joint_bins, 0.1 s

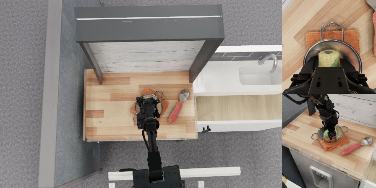R joints 5 11 35 -1 30 47, 303 21 31, 19 0 -98, -66 -74 -13, 44. Camera 144 48 996, 21 0 -98, -3 -100 0

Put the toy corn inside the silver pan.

128 121 126 128 137 128 206
